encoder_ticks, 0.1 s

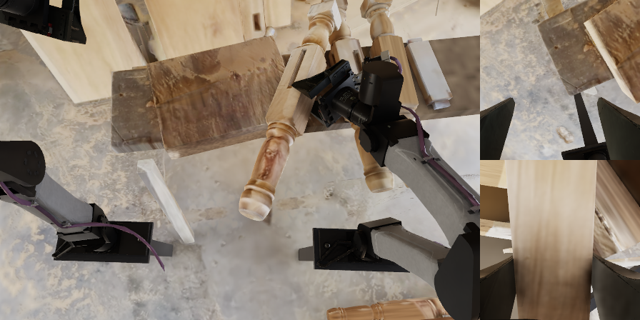R joints 13 71 39 -1 -17 64, 327 -151 169, 72 47 -52, -27 -50 -82, 66. L joints 8 101 123 -83 13 21, 365 341 311, 51 -15 -85, -28 -96 1, 87. Camera -44 -12 815, 30 0 -95, 3 -100 1
2200,2852,2492,2035,1857,2775,66,2145,3199,3450,1107,2194,2289,87

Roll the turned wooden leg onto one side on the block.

2191,2827,2499,2063,1813,2790,25,2145,3199,3450,1107,2194,2289,87
